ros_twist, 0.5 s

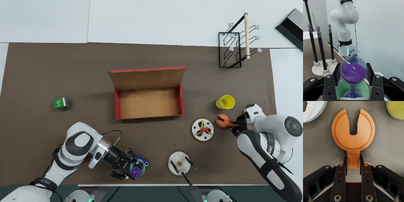R 452 -468 22, 0 7 -100, 87 -49 -4, 24. L 237 59 147, -58 -80 -14, -81 58 4, 53. Camera 458 11 882, 15 -2 -99, 1 -100 2

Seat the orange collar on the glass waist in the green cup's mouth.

right_twist: {linear: {x: -0.042, y: 0.032, z: 0.171}, angular: {x: 0.00, y: -0.01, z: -0.01}}
right_gripper: {position: 0.000}
left_twist: {linear: {x: -0.001, y: 0.002, z: -0.001}, angular: {x: 0.00, y: 0.00, z: -0.01}}
left_gripper: {position: 0.012}
